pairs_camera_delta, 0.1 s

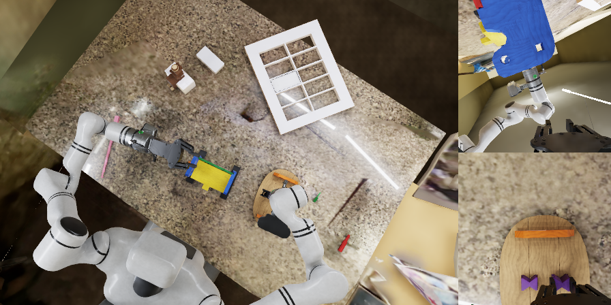R 149 157 1122, -1 12 99, -92 -40 3, 25. L -102 21 914, 93 33 -17, 29 -93 -22, 30. Camera 1163, 1 -11 -99

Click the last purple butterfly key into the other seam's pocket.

R: position x=+0 y=+0 z=+3 rotation rx=-0.1 ry=+0.0 rz=+0.1 grip=-25 | L: position x=+0 y=+0 z=+0 grip=+1
